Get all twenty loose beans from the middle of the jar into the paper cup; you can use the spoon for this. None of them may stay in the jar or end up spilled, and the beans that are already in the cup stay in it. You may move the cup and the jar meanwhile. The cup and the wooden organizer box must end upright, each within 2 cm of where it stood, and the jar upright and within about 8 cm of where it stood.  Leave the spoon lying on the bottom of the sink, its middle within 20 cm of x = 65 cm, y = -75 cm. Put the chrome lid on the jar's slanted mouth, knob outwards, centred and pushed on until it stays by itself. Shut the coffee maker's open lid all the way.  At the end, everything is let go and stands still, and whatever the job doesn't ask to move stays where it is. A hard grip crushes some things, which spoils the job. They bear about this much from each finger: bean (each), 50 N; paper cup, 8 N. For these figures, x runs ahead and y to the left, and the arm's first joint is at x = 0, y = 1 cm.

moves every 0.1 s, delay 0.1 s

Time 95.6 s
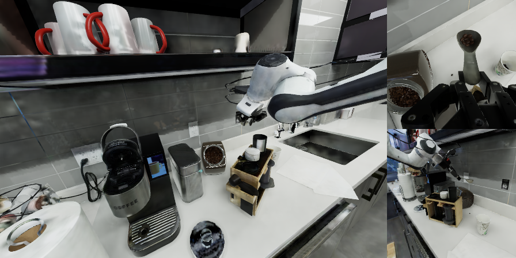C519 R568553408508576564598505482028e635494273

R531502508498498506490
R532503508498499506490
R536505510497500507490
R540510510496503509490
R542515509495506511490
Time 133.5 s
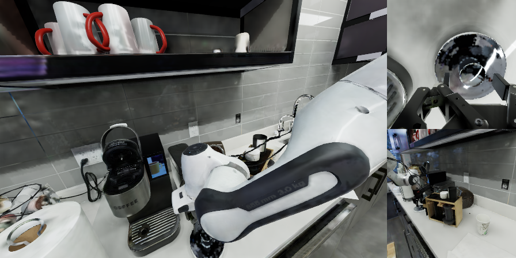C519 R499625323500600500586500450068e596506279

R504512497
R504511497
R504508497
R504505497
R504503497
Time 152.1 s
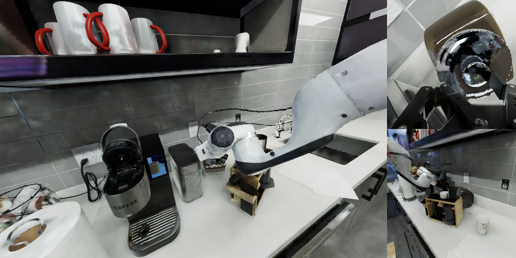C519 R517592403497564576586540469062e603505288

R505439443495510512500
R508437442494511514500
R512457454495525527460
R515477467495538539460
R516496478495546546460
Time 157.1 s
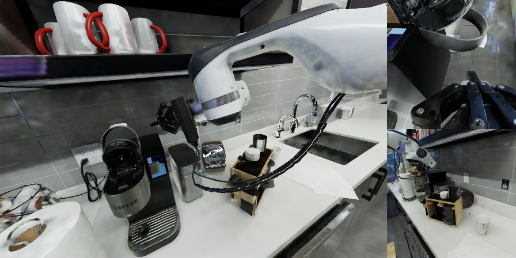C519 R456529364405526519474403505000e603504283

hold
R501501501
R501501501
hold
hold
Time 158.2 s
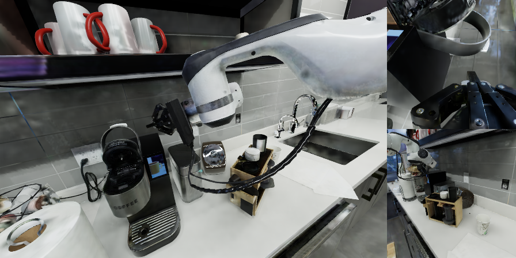C519 R451531365405527517473404503000e599507285

R459507513
R456507513
R454507513499503502500
R460505511500503502500
R464504509500503502500
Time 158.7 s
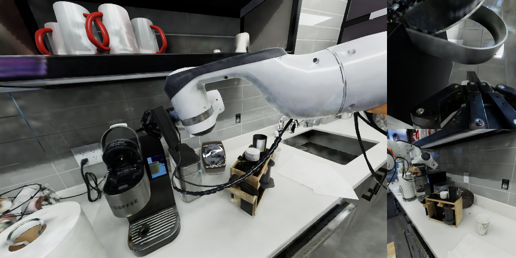C519 R437535369405528516473404504000e588517290

R469502508
R481498495
R492496481
R502492469
R510488462
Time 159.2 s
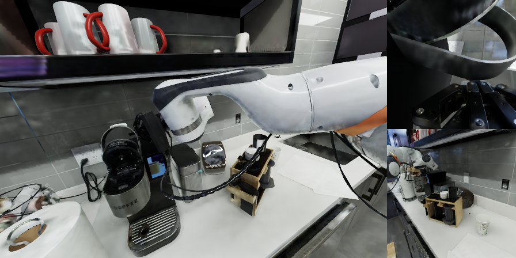C519 R429538368405527516474404504000e581524292

R517488456
R520489447
R522492442
R523495440
R524501440
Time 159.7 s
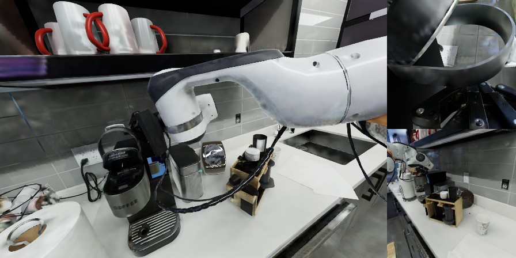C519 R432533358405524518476403503000e585518287

R524505444
R523507453499500497500
R522511461499500497500
R520512468499501497500
R519513472499502497500
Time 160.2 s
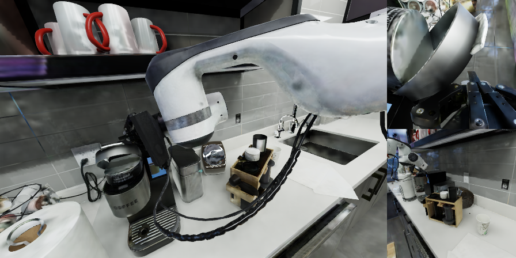C519 R436533344404524517476403503000e591510282

R518512475500502497500
R515512476
R513514476499501497500
R512516475498500497500
R511517474498500497500
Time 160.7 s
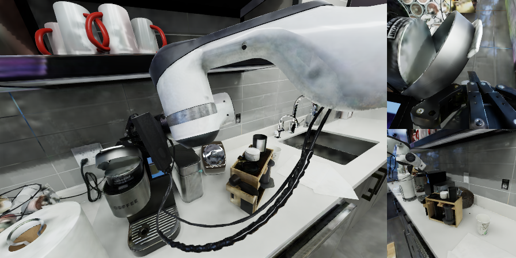C519 R438533342405524518477403503000e594508280

R511519473498500497500
R510519473498500497500
R508519474498500497500
R507519475498499496500
R505517477498499497500
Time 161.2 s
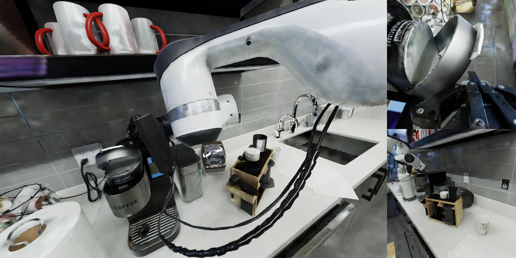C519 R440534340405523519477403503000e595507279

R504513479499499497500
R504511480
R503511481
R503511481
R503511482
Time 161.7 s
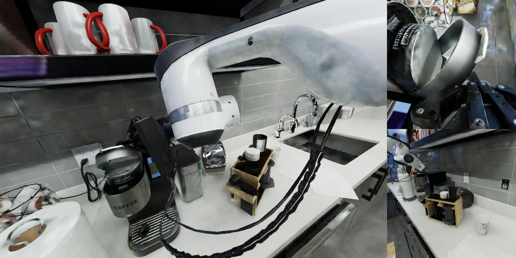C519 R441535339405524518476403503000e596506279

R503512485
R503512489
R503512491
R503512492
R503512493
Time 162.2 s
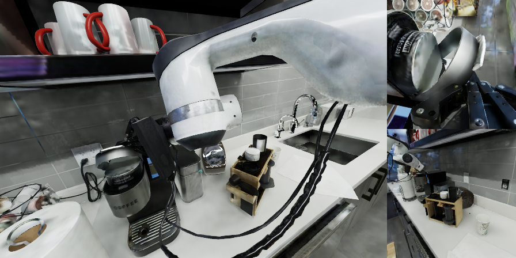C519 R441534336405524518476403503000e596506278

R503512493
R500497505
R497482517
R512478516498501497540
R527476514497501496540
R536481509497501496540
R546485507496501491540
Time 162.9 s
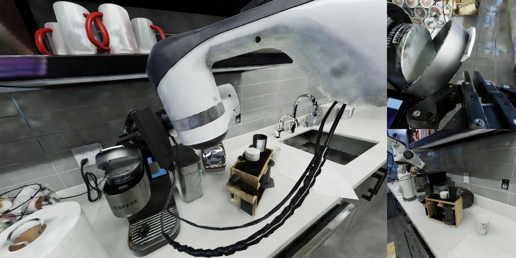C519 R442530339406528518473404503016e598505278

R550489505496501488540
R550493505495501486540
R540497502495501490540
R536498502496501491540
R532498502496501492531
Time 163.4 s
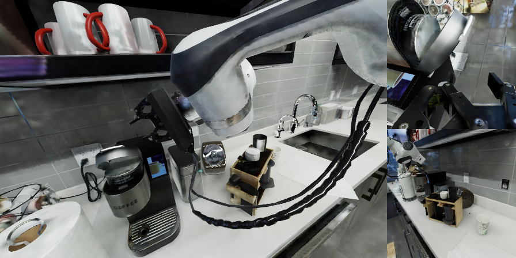C519 R453527342409539517461408505061e607500275

R529497503497502492523
R526496503497502493514
R524495503497502494505
R522495503497502495500
R521494503498502495500
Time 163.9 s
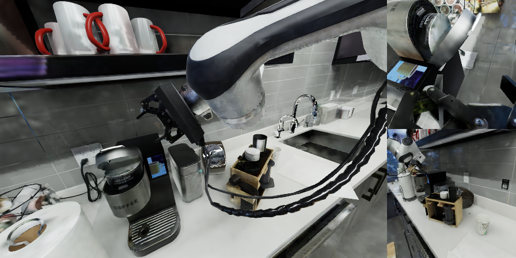C519 R459528342413547516453412506088e612498273

R521494504498502496500
R519493503498501496500
R517493503498501497500
R514493504
R512494504
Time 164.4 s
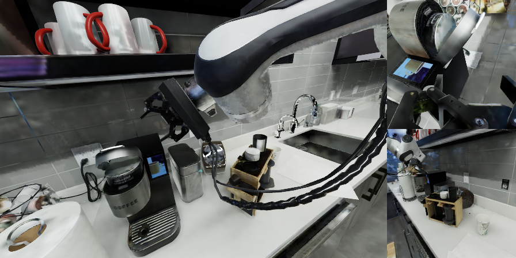C519 R463528342415551515450414507088e615497273

R511494504
R510494504
R510494504
R509494503
R507496501
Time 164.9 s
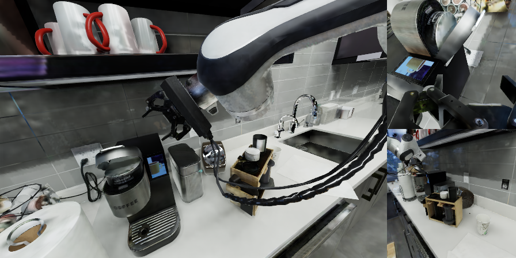C519 R464527343416552515449414508088e616496273

R503498499
hold
R498501499
R498501500
R498501501
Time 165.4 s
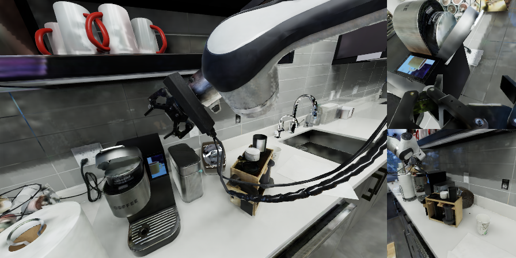C519 R466526343416552515449415509088e617496272

R499500502
R499500502
R498500502
R498500501
R498500501
R498500501
R498500501
R498500501
R498500501
R498500501
R498500501
R498499501
R498499501
R498499501
R498498501
R499498501
R499498501
R499498501
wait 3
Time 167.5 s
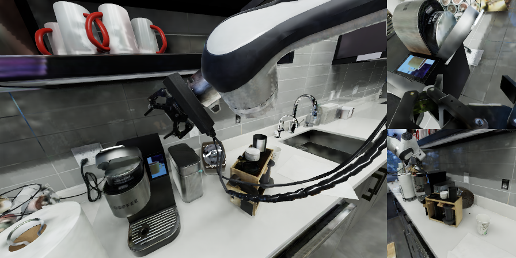C519 R466526343416552515449415509088e617496272

hold
hold
hold
hold
hold
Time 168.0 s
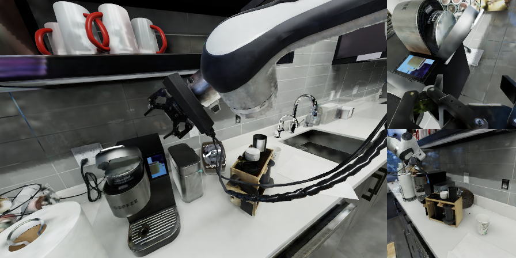C519 R465526343416552516449415509088e617496272

done
